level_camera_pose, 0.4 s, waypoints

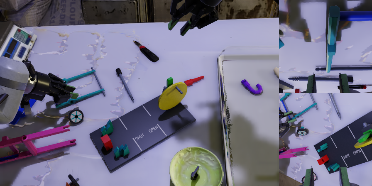R 59 499 625, -56 83 7, 83 56 -3, 34. L -320 785 651, 58 76 28, -44 1 90, 31. Camera 846, -7 78 63, 100 9 0
R515625406444583507583556497034 L420696413558576528456501590031

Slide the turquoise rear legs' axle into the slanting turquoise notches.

R515625406444583507583556498034 L430707418561575526459501591031
